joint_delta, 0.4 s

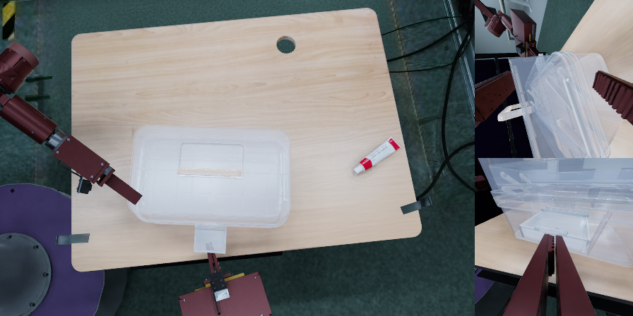R joints 26 42 -26 -83 15 -42 44, 437 -210 80, 16 95 -27, 99 -16 0, 0. L joints 33 86 -44 -114 158 -61 -79, 342 -40 144, 40 -75 -53, -25 47 -85, 92. Camera 474 -259 946, 11 23 -97, 90 -44 0

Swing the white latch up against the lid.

R537486484467497517517500 L492492504501494497492500
